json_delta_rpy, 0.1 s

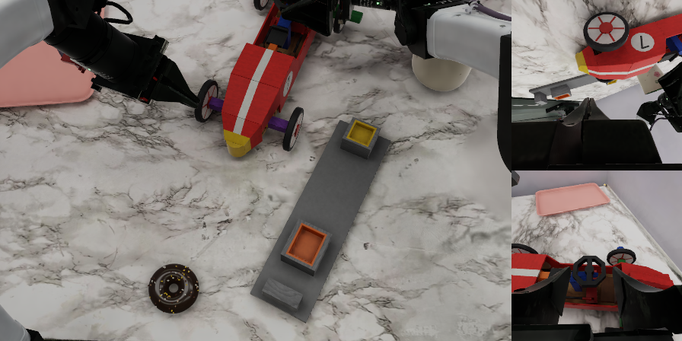R 557 -9 114, 27 96 -8, 96 -27 2, 62. L 361 136 129, 9 -44 -89, 88 -39 28, 0. Camera 1 -1 697, 41 6 -91, 4 -100 -5

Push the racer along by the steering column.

{"right": {"grip": 0.72}}
